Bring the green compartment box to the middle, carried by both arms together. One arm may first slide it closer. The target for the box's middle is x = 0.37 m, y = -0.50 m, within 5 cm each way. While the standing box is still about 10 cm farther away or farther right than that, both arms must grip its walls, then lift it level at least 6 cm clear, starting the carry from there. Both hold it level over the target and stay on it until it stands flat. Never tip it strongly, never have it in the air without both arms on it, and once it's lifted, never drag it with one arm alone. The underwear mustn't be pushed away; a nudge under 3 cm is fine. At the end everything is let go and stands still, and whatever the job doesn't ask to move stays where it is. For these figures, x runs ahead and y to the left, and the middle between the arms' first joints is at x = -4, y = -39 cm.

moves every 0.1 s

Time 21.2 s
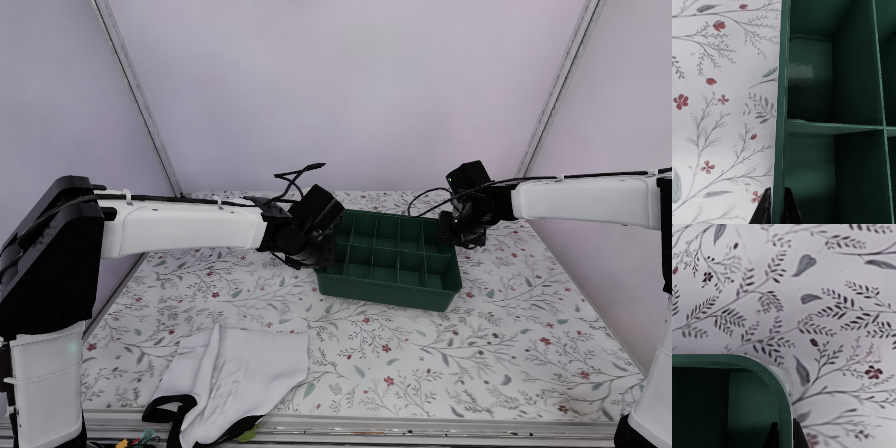C539 R568626385494586551598514488007 L489623371517581556599488488006

R507522503500503497494 L505524507
R507522503500503497494 L505524507
R507524503500503497494 L505525507
R507525503500503497494 L505527506
R508523502500503497494 L504525506
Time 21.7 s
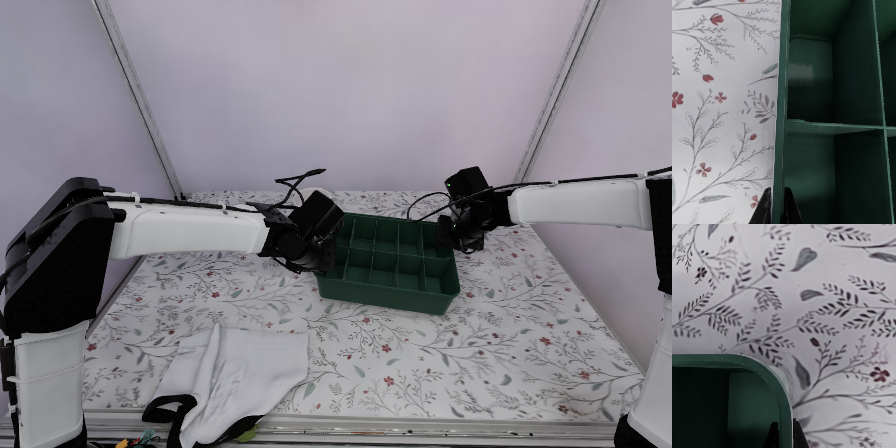C539 R568629385494586551598514488007 L489626371517581556599488488006

R507520502500503497494 L505522506
R507517502500503497494 L504519506
R508515502500503497494 L505517506
R507515502500503497494 L504517506
R507515502500503497494 L505517506
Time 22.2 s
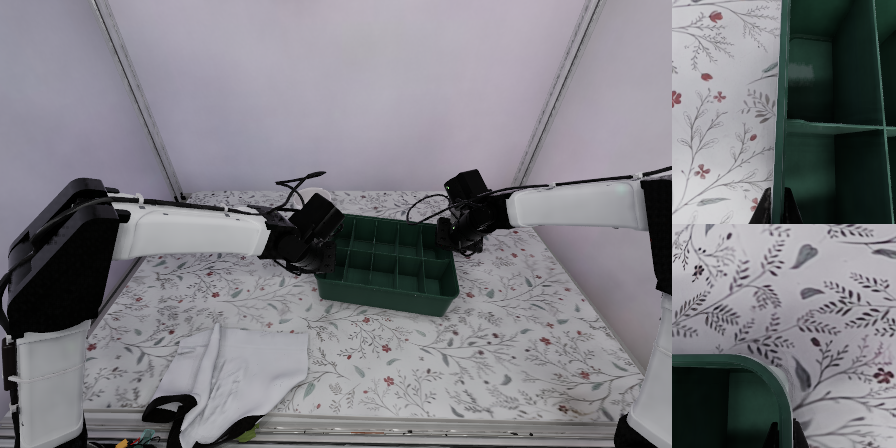C539 R568631385494585552598514488007 L489628372516581557599489487006

R508514502500503496494 L505517506
R508510501500503496494 L505514505
R507508499499502497494 L504510502
R505508498498501497494 L503508499
R504508498 L503507498
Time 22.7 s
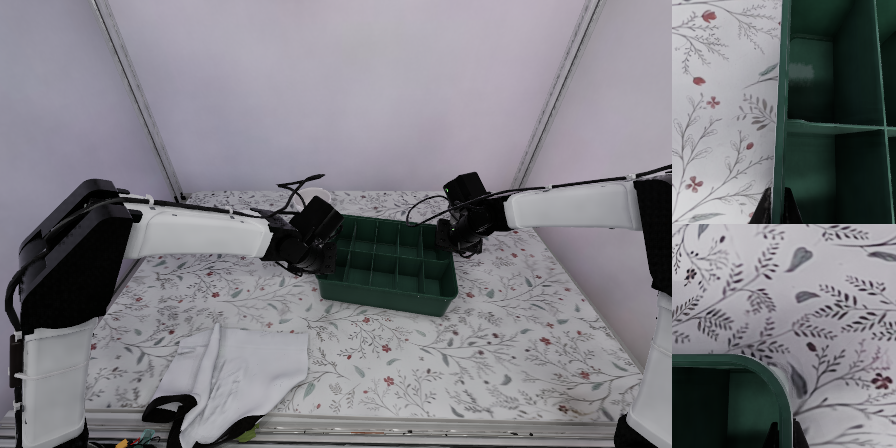C539 R569632386496585553598513487007 L490630373518580557598488486006

R504508498 L502506498
R503508498 L502505498
R503507498 L501504498
R503507498 L501503497
R502507498 L501503497
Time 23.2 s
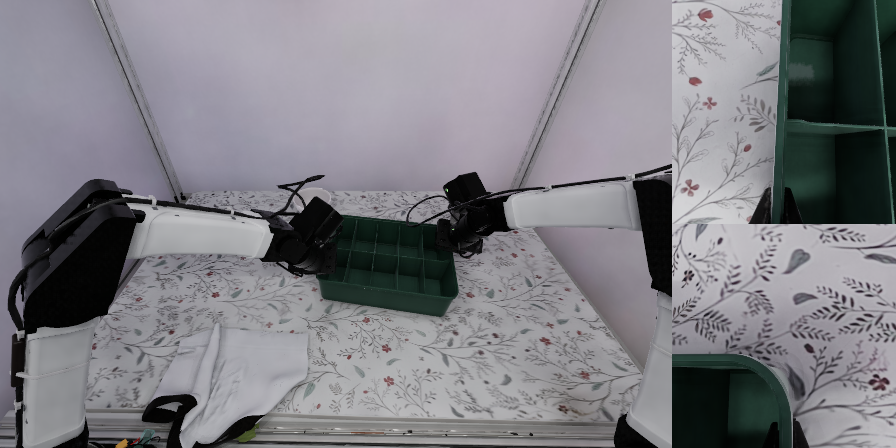C539 R570632386497585553598512487007 L490631374519580556598487486006

R502507497 L500503497
R502507497 L500503497
R502507497 L500503497
R502507497 L500503497
R502507497 L500502497
R502507497 L500503497
R502507497 L500503497
R502507497 L500502497
R501504499 L500501499
R500500500 L500500500
R499500500498501499540 L500500500499500501540
R500501500498501499540 L500500500499500501540
R501500499498500498540 L498500500499501503540
R510496498498499493511 L491498498500503508512
R514494497498499491507 L489495498501504510508
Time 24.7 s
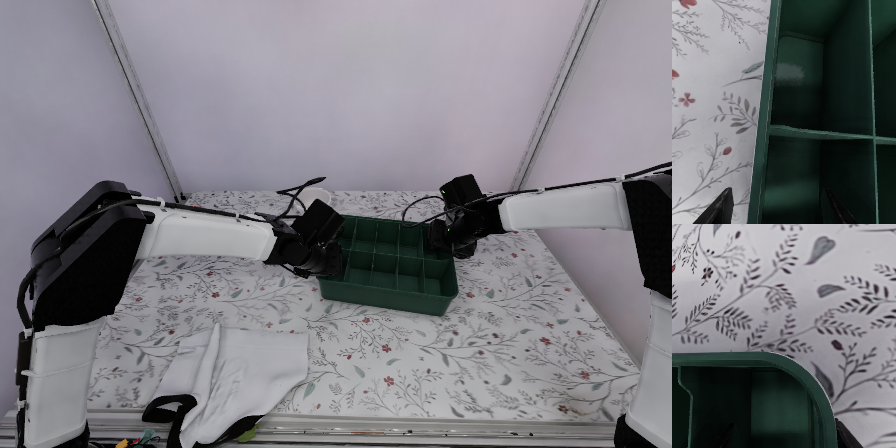C539 R565633387489584553597521486053 L493632374524580556597478490053

R517495497498499489500 L488495498501504510500
R517496496498500489500 L488495498501504510500
R517497496498500490500 L489495498501504509500
R515499494497500491500 L490495498501503508500
R512500494497500494500 L492495499500502505500
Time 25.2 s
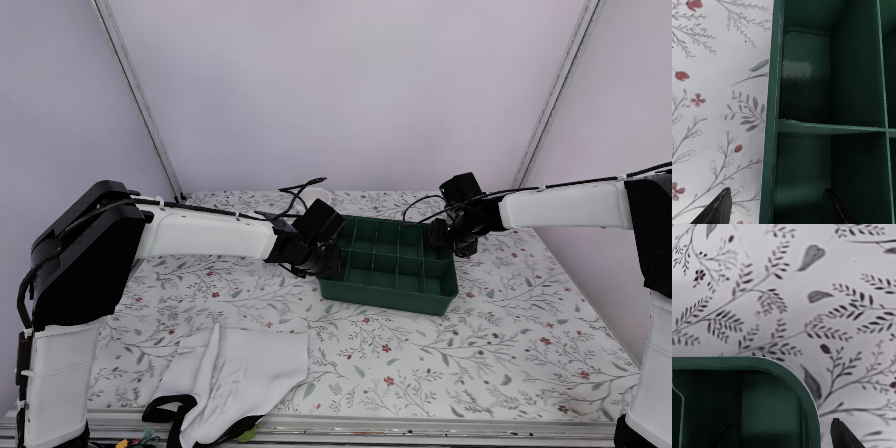C539 R567633387494585552598515487055 L491633374520581555598485487054

R508499495498500496500 L495494499
R505489497 L497484500
R503479499 L497475501
R504460500 L496458503
R505444501502501502500 L494447504
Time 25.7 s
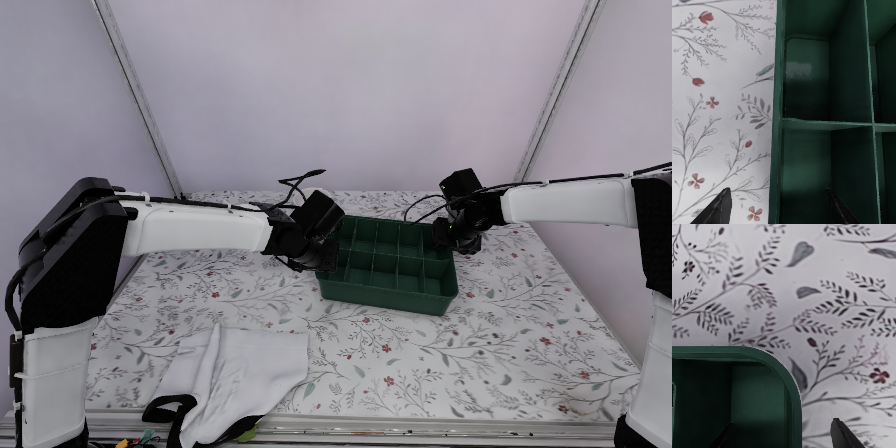C539 R569629386498587549599510487055 L490626374519582555598487485054

R507440500502501502500 L493447503
R509443498 L491452501
R508465494 L492472497
R507483492 L492489496497500502500
R504496492497500501500 L494502495496500502500
